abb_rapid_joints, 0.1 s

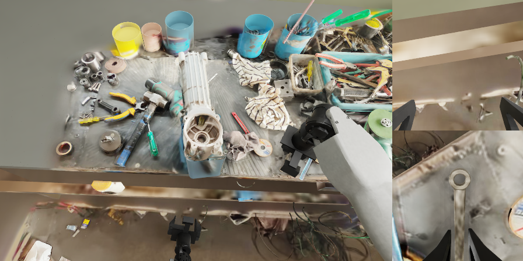R joints -99 -11 95 41 -11 35 95, 794 -38 19, 0 -1 -100, 42 91 -1, 18. L joints -6 8 0 -98 -1 41 1, 595 279 -403, 77 6 -63, -3 -99 -13, 89. Torso joints -415. Base. Camera 508 231 686, 44 4 -90, 12 -99 1
T_ROB_R: MoveAbsJ [-98.7,-10.9,95.1,41.0,-10.6,35.5,95.1], vmax, fine, tool0;
T_ROB_R: g_MoveTo 17.8;
T_ROB_L: MoveAbsJ [-5.8,8.0,-0.2,-97.6,-0.5,41.1,1.0], vmax, fine, tool0;
T_ROB_L: g_MoveTo 89.2;
Set_torso [-415.0];
Set_base [0.0,0.0,0.0];

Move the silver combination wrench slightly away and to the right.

T_ROB_R: MoveAbsJ [-98.7,-11.0,95.1,41.1,-10.4,35.4,94.8], vmax, fine, tool0;
T_ROB_R: g_MoveTo 0.0;
T_ROB_L: g_MoveTo 89.1;
Set_base [-0.2,-0.3,0.0];
